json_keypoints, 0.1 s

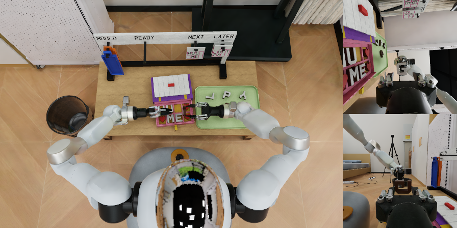R 419 -37 380, 1 100 0, 100 -1 0, 48. L 416 46 386, 6 -100 -3, -6 -4 100, 58. Camera 32 32 1584, 29 1 -96, 0 -100 -1
{"right": {"points": [418.5, -157.0, 379.3, 385.3, -36.8, 379.7, 452.9, -37.2, 379.8]}, "left": {"points": [408.4, 166.1, 389.3, 413.9, 45.0, 424.4, 418.4, 47.8, 346.7]}}

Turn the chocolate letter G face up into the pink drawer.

{"right": {"points": [418.2, -156.7, 379.0, 389.6, -36.8, 378.4, 446.7, -36.7, 378.5]}, "left": {"points": [405.6, 151.9, 378.5, 406.1, 32.0, 417.4, 406.1, 31.8, 340.6]}}
